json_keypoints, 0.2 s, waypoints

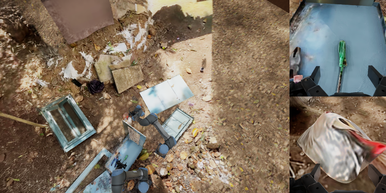R 720 -444 34, 20 68 -71, 96 -29 0, 87. L 403 168 174, 8 -65 -75, -100 -8 -4, 87. Camera 129 15 2518, 22 -35 -91, -85 -53 0
{"right": {"points": [695.2, -525.7, 118.2, 668.4, -428.8, 33.5, 771.0, -459.6, 33.6]}, "left": {"points": [393.5, 245.9, 264.1, 349.8, 163.4, 171.7, 456.3, 171.7, 175.8]}}

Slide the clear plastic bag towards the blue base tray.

{"right": {"points": [695.3, -510.0, 116.0, 669.9, -411.1, 33.1, 772.6, -443.1, 33.3]}, "left": {"points": [393.6, 245.9, 264.1, 349.5, 163.4, 171.7, 456.7, 171.7, 175.7]}}
